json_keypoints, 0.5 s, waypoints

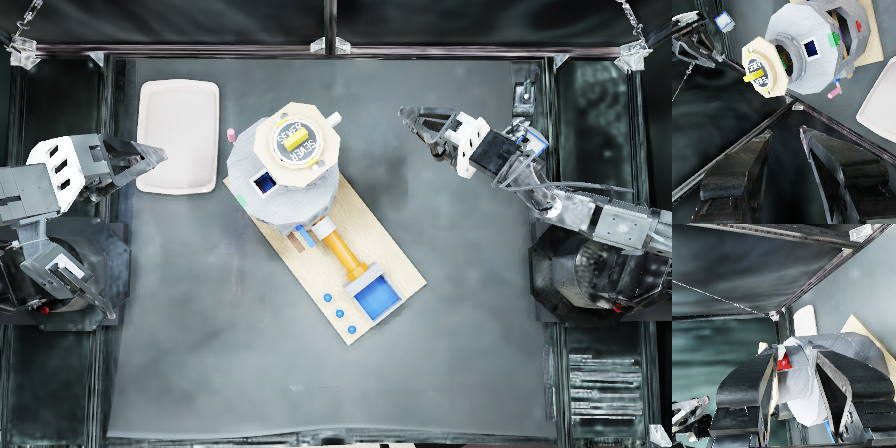R 217 -108 249, 62 72 -32, -7 -35 -93, 24. L 127 203 360, 28 -63 -72, -11 72 -68, 24. Camera 7 6 846, 10 -2 -99, 0 -100 2
{"right": {"points": [142.3, -194.1, 286.7, 218.3, -100.2, 269.1, 215.1, -115.7, 228.0]}, "left": {"points": [93.1, 279.0, 446.7, 124.3, 218.7, 345.4, 129.2, 187.1, 375.1]}}

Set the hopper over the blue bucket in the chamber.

{"right": {"points": [173.0, -284.2, 243.0, 224.1, -198.7, 172.5, 207.1, -226.5, 141.0]}, "left": {"points": [96.1, 271.0, 441.4, 126.1, 212.6, 338.5, 132.0, 179.9, 368.5]}}
